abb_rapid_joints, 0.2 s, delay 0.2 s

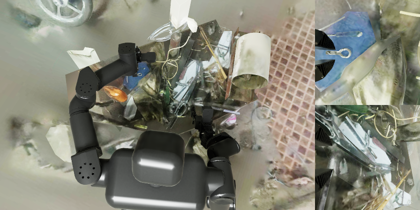R joints 19 -11 -7 -157 -43 81 -24, 368 -197 91, 77 11 -63, 12 -99 -3, 40. L joints -92 24 -106 -68 24 51 -64, 572 173 53, -1 -1 -100, -99 -16 1, 18. Camera 5 3 1254, 30 2 -95, 8 -100 1
T_ROB_R: MoveAbsJ [19.4,-11.3,-7.4,-157.2,-42.8,81.2,-24.5], vmax, fine, tool0;
T_ROB_R: g_MoveTo 39.7;
T_ROB_L: MoveAbsJ [-92.4,23.5,-106.1,-68.3,24.5,50.6,-64.0], vmax, fine, tool0;
T_ROB_L: g_MoveTo 17.7;

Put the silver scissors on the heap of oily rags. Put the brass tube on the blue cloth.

T_ROB_R: MoveAbsJ [-14.3,-41.3,17.5,-132.2,-111.6,59.3,-85.6], vmax, fine, tool0;
T_ROB_R: g_MoveTo 39.5;
T_ROB_L: MoveAbsJ [-97.3,28.0,-106.0,-81.2,25.8,57.5,-64.1], vmax, fine, tool0;
T_ROB_L: g_MoveTo 18.5;
